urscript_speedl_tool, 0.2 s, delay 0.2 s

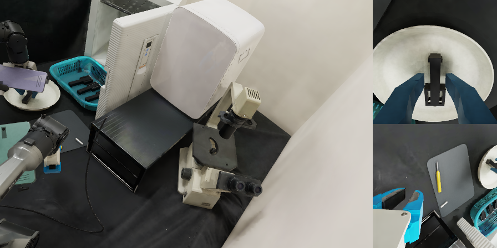R -151 794 508, -10 94 34, -29 -35 89, 22. L -347 846 833, 4 99 15, -100 3 4, 30. Camera 879, 25 67 70, 94 -35 0

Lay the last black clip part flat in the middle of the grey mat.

speedl(in_tool([0.000, 0.000, 0.000, 0.00, 0.00, 0.00]), a=5) # right
rq_move(217) # right
speedl(in_tool([0.005, 0.003, 0.023, -0.04, 0.05, -0.04]), a=5) # left
rq_move(204) # left
